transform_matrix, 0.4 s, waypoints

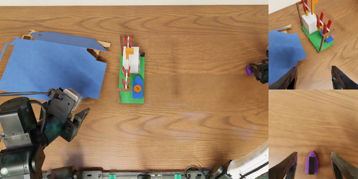R 437 -457 66, 71 25 -66, 33 -95 -1, 49. L 210 191 270, 64 -45 -62, -57 -82 1, 50. Camera 53 36 883, 32 0 -95, 0 -100 0
right matrix: 0.629 0.326 0.706 0.437 0.207 -0.945 0.252 -0.457 0.749 -0.012 -0.662 0.066; gripper: 0.049
left matrix: 0.515 -0.565 0.644 0.210 -0.347 -0.825 -0.446 0.191 0.784 0.006 -0.621 0.270; gripper: 0.050

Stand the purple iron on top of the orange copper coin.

right matrix: 0.645 0.316 0.695 0.435 0.203 -0.949 0.243 -0.456 0.736 -0.015 -0.677 0.056; gripper: 0.050
left matrix: 0.515 -0.565 0.645 0.210 -0.347 -0.825 -0.446 0.191 0.784 0.006 -0.621 0.270
